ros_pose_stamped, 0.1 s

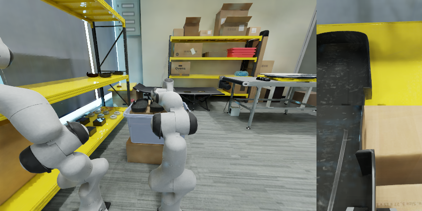R 590 -182 576, 50 9 -86, 1 -99 -10, 6. L -99 616 885, -3 71 -70, 100 0 -5, 44. Camera -520 -225 943, 94 9 -32, 10 -100 0
right_pose: {position: {x: 0.5898, y: -0.1822, z: 0.5764}, orientation: {x: -0.965, y: 0.010, z: -0.257, w: 0.051}}
right_gripper: {position: 0.0064}
left_pose: {position: {x: -0.0992, y: 0.6156, z: 0.8851}, orientation: {x: -0.659, y: -0.645, z: -0.257, w: 0.288}}
left_gripper: {position: 0.0435}

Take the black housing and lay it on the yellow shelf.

right_gripper: {position: 0.0000}
left_pose: {position: {x: -0.0985, y: 0.6150, z: 0.8855}, orientation: {x: -0.667, y: -0.641, z: -0.251, w: 0.285}}
left_gripper: {position: 0.0434}
